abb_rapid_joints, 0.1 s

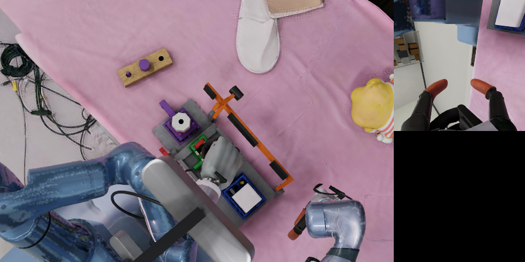R joints 75 -72 54 -72 86 83 -138, 354 -169 209, -76 -20 -62, 63 5 -78, 39, tips 28 99 120, 23 131 140, 4 69 73, -14 77 68, -33 79 67. L joints -101 -126 -26 -71 -32 102 67, 337 51 65, -10 26 -96, 99 12 -7, 34, tips -17 92 120, -3 122 149, 7 71 81, 25 77 72, 45 80 77. Camera 223 -9 1374, 10 11 -99, 74 -67 0
T_ROB_R: MoveAbsJ [75.1,-72.0,53.6,-72.1,85.9,83.4,-137.7], vmax, fine, tool0;
T_ROB_R: g_MoveTo 39.3;
T_ROB_R: Set_thumb [28.3,99.3,119.9];
T_ROB_R: Set_index [22.6,131.1,139.8];
T_ROB_R: Set_middle [3.6,69.1,73.4];
T_ROB_R: Set_ring [-13.6,77.3,67.6];
T_ROB_R: Set_little [-32.5,79.4,67.3];
T_ROB_L: MoveAbsJ [-101.4,-125.6,-25.5,-70.7,-31.8,101.6,67.3], vmax, fine, tool0;
T_ROB_L: g_MoveTo 33.9;
T_ROB_L: Set_thumb [-17.3,92.4,120.0];
T_ROB_L: Set_index [-2.6,122.1,149.4];
T_ROB_L: Set_middle [7.0,71.3,80.7];
T_ROB_L: Set_ring [24.7,76.8,71.6];
T_ROB_L: Set_little [45.0,79.6,77.0];

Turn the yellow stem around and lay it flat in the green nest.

T_ROB_R: g_MoveTo 45.3;
T_ROB_R: Set_thumb [28.3,99.4,119.8];
T_ROB_R: Set_index [22.6,131.0,139.7];
T_ROB_R: Set_ring [-13.6,77.3,67.5];
T_ROB_L: MoveAbsJ [-101.5,-125.2,-25.6,-71.2,-31.8,102.0,67.2], vmax, fine, tool0;
T_ROB_L: g_MoveTo 45.0;
T_ROB_L: Set_thumb [-17.2,91.4,121.4];
T_ROB_L: Set_index [-2.6,123.6,149.8];
T_ROB_L: Set_little [45.1,79.6,77.2];
